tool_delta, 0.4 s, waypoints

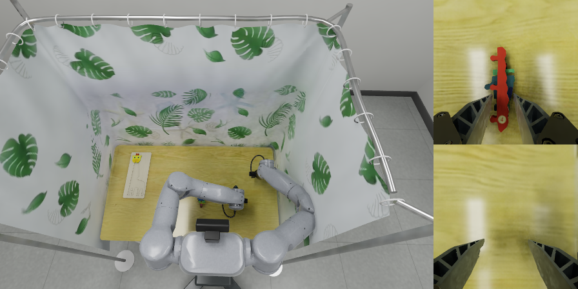R 269 1359 550, 1 97 22, 100 0 -4, 55. L 109 1374 395, 1 97 24, 100 0 -6, 27. Camera 1407, 0 87 50, 100 0 0

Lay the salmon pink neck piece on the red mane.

R500500500500500500499 L514474481501500499522
